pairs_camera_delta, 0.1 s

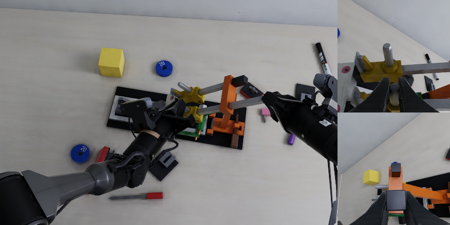R 210 -25 752, -42 -46 79, 70 39 60, 17. L 22 -15 876, 49 -60 64, 73 -12 -68, 11. Camera 951, 0 -41 -91

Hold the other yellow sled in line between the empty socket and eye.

R: position x=+2 y=-1 z=+2 rotation rx=-0.3 ry=+0.5 rz=+0.6 grip=-17 | L: position x=-4 y=+5 z=+5 rotation rx=-2.5 ry=+0.6 rz=-1.2 grip=-11
